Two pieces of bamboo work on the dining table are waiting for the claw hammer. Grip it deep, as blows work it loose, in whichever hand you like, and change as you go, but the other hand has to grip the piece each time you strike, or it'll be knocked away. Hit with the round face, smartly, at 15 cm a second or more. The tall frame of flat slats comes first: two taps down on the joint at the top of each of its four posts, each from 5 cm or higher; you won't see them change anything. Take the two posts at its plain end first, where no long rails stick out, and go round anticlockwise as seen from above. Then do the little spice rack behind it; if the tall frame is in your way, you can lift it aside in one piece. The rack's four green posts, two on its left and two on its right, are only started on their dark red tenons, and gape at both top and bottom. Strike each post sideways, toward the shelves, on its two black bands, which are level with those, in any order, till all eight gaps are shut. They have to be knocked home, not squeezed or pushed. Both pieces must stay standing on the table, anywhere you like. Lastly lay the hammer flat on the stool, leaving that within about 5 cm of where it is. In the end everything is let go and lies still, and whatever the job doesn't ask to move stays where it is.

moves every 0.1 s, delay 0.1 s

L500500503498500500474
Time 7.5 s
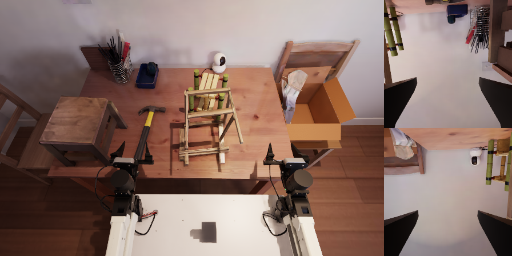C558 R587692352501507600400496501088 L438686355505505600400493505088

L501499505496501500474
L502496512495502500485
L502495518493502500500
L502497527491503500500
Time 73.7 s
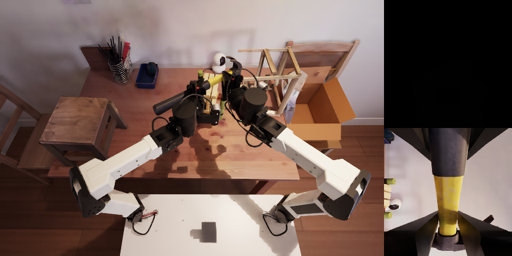C558 R523625387467501594499400501027 L507625379529502596499400503032

R500497499 L500503501
R500498499 L499503501
R499497499 L499503500
R499497499 L499502500
R499497499
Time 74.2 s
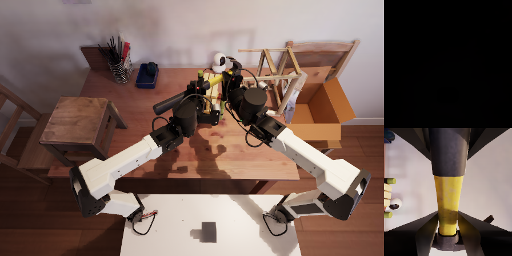C558 R523626387467502594499400501027 L507626379528503596499400503032

R500497499
R500497499500500501536
R499497499500500501536
R500498500500500502529
R501499500500500502508 L500495500501500496490
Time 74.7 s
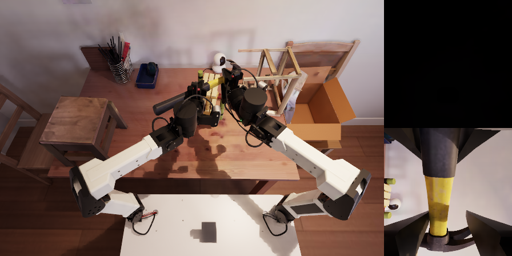C558 R522625386466502594498400501058 L507628379528505596504400504032

L500492500502500495490
L500493500502500495490
R501503501 L500494500501500496490
R507504493 L500495500
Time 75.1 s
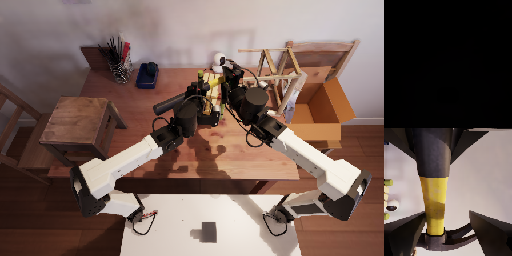C558 R523624386466500594499400500063 L507628379528504596503400504032

R513504484 L500495499
R521510480498503492525 L495492505499500496490
R526516481498506485525 L489490512498500493490
R520539501493508472514 L476486525492500485490
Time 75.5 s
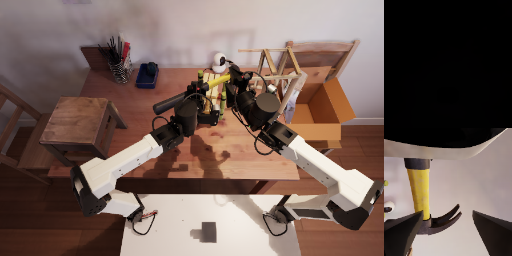C558 R528617377464493593502400494079 L505631381525510596506401509032

R509560521488509461500 L469472533490502474490
R508563528487509457500 L460468533487501467490
R511559526488508458500 L456475528484499466490
R512555526489508458500 L458490520482498467490
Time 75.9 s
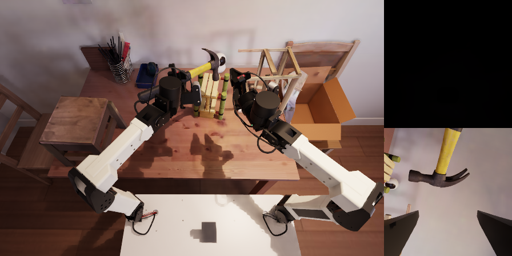C558 R531625381471507595469405498087 L488632396520527594486406530032

R512554527488507458500 L463500516482498467490
R509553532487506458500 L471512514483498467490
R506552535487506458500 L476520515485498467490
R499552542487506458500 L484528515488498470490
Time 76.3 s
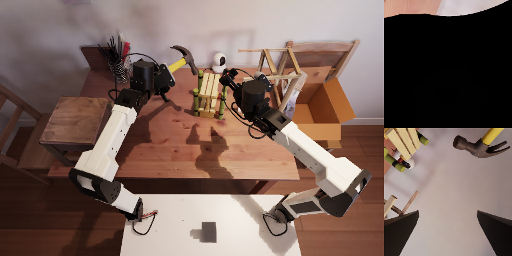C558 R531634392482522596434425505087 L467642404519549585452429552032

R495553547486506458500 L490533515490500473490
R492554549487506461500 L498536513494502476490
R490557548488506463500 L502535513498503478490
R488562545488506465500 L505534509500503479490
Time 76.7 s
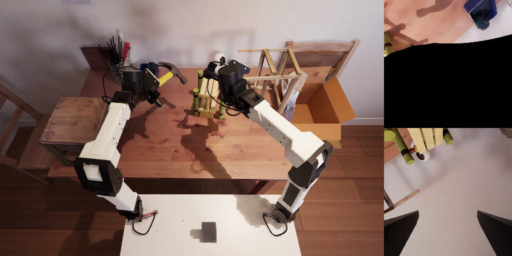C558 R524644411496533594411455511087 L456667408523564573430458558032

R489566542488506467500 L506533507501504480490
R494569536488505470500 L505534502501504480490
R498569532488505472500 L505534498501504480490
R507561528490505479500 L506532493500503480490
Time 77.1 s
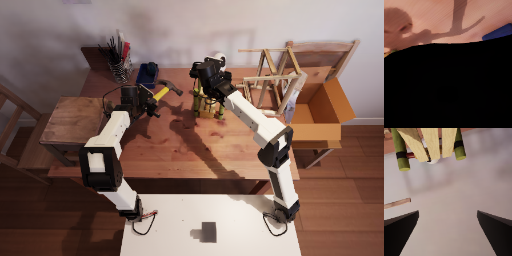C558 R516658428508536593403482515087 L450691406529569566420479556032

R515557525490505483500 L507529491501503480490
R518549523492504488500 L511515493504505483490
R517546520492504490500 L514503497506506485490
R513540511492503491500 L518486505509508489490
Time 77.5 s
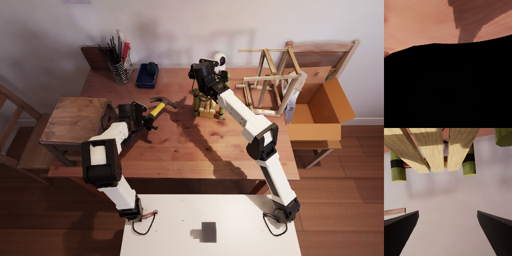C558 R517668438513536592402491517087 L445711398533572561414498550032

R512535502491503491500 L520477509511509491490
R510531498491503492500 L520474510511510493490
R510531498491503492500 L520475509510510493490
R510534498491503491500 L520476508509510493490
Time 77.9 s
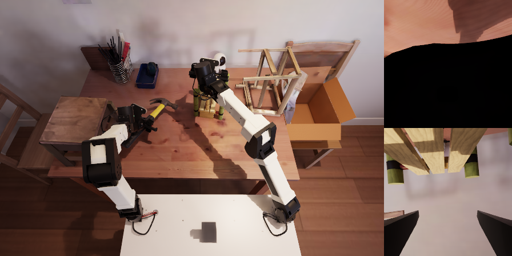C558 R517669440513536592402491517087 L445712398535571561413500550032

R510535498491503491500 L519477508509509493490
R510526498493503493500 L517480506508508494490
R508513499496502496500 L514485503506507496490
R504505499498501498500 L509491501503505497490
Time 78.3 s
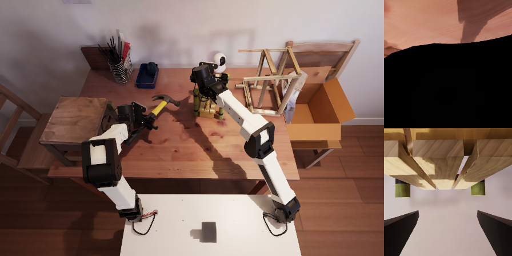C558 R519676439517541589402498519087 L448708400541566564416500554032

R502504500 L505496500501503498490
R501503500 L502499500
hold
hold
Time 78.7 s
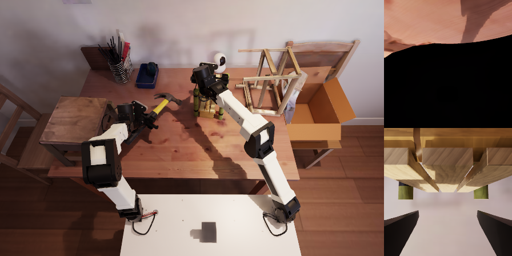C558 R520678439518542589402500520087 L450706400544564563417501556032

hold
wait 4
R500506501499500500500
R500514502497500501500
R500521504496500501500
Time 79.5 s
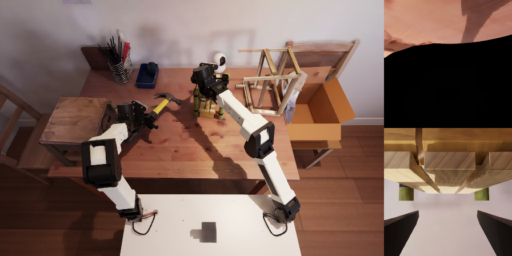C558 R520679439518543588402500520087 L450706400544563563418501557032

R499525504495499501500
R499522504496499502500
R499519504497500502500
R499512503498500502460
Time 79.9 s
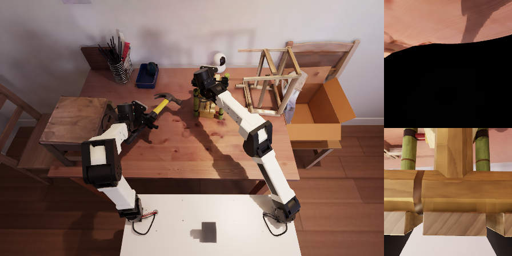C558 R521686441518547586402501520087 L450706400544563563418501557032

R498506501499499501460
R499501499500500501460
R499501500500500501460
R499501500499500501460
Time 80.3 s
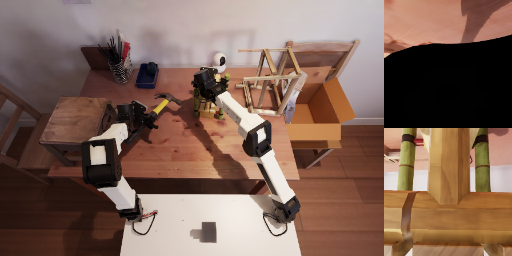C558 R521688441518548586402501520078 L450706400544563563418501557032

hold
hold
hold
hold
